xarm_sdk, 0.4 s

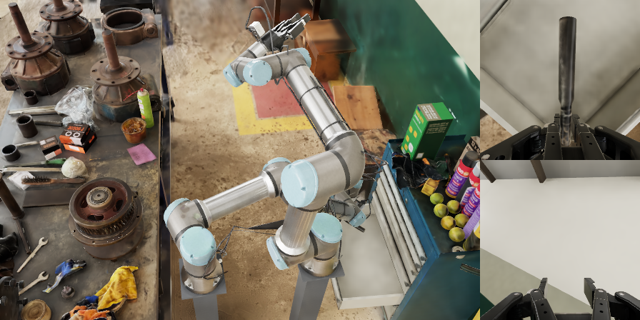R 485 -206 1403, 42 -83 37, -87 -25 43, 56. L 407 -500 324, 6 3 -100, -62 78 -1, 20. Camera -790 202 2138, 67 -10 -73, -15 -99 0
right.set_servo_cartesian([484.9, -205.9, 1403.2, 48.8, -55.6, 62.7])
right.set_gripper_position(544)
left.set_servo_cartesian([407.0, -500.5, 324.1, -179.2, 3.7, -141.6])
left.set_gripper_position(195)

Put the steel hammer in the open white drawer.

right.set_servo_cartesian([485.0, -205.8, 1403.0, 48.9, -55.6, 62.6])
right.set_gripper_position(547)
left.set_servo_cartesian([406.8, -499.5, 305.6, -179.2, 3.6, -141.5])
left.set_gripper_position(0)
